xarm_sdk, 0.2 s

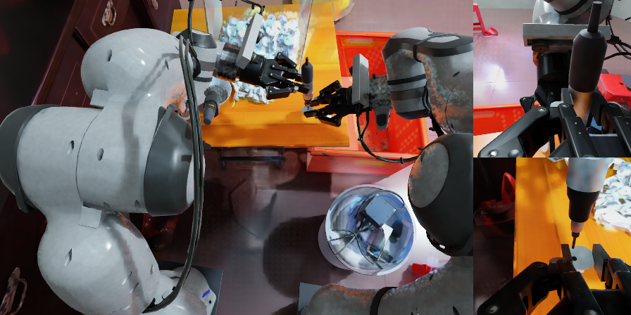R 538 -85 566, 0 86 -52, 100 0 0, 30. L 532 -57 686, -9 -98 -20, -100 9 2, 26. Camera 65 1 1310, 37 12 -92, 15 -99 -7
right.set_servo_cartesian([537.7, -85.2, 565.8, -179.8, -58.9, 89.7])
right.set_gripper_position(284)
left.set_servo_cartesian([532.1, -56.9, 686.2, 173.9, -78.6, -89.1])
left.set_gripper_position(250)

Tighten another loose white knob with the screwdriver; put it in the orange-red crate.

right.set_servo_cartesian([537.7, -85.2, 565.9, -179.9, -58.9, 89.8])
right.set_gripper_position(3)
left.set_servo_cartesian([532.9, -57.8, 681.0, 182.6, -79.2, -97.7])
left.set_gripper_position(0)
